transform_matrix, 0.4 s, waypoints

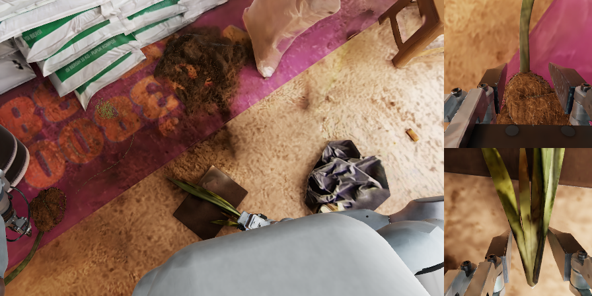R 126 -68 36, 21 26 -94, 76 -65 -1, 36. L 258 629 143, -32 18 -93, 52 85 -1, 42. Camera 110 21 1199, 25 -6 -97, -23 -97 0
right matrix: 0.610 0.763 0.214 0.126 0.716 -0.646 0.264 -0.068 0.340 -0.007 -0.940 0.036; gripper: 0.036
left matrix: -0.790 0.521 -0.323 0.258 0.488 0.854 0.183 0.629 0.371 -0.013 -0.928 0.143; gripper: 0.042

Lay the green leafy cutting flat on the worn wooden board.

right matrix: 0.608 0.765 0.214 0.126 0.717 -0.644 0.266 -0.066 0.341 -0.008 -0.940 0.027; gripper: 0.000
left matrix: -0.791 0.520 -0.322 0.258 0.487 0.854 0.183 0.629 0.370 -0.012 -0.929 0.143
